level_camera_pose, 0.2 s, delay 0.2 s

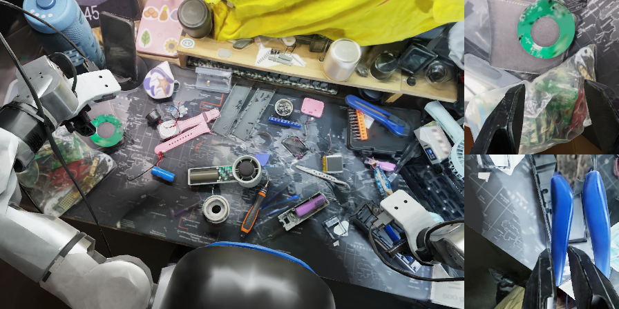R 308 655 8, -1 100 1, 85 0 53, 12. L -284 617 232, -9 100 1, 56 6 -82, 44. Camera 737, 0 96 26, 100 0 0
R577664252499600501585500553012 L429654308491600501556506418044

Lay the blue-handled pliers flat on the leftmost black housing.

R577666252500600500585500552000
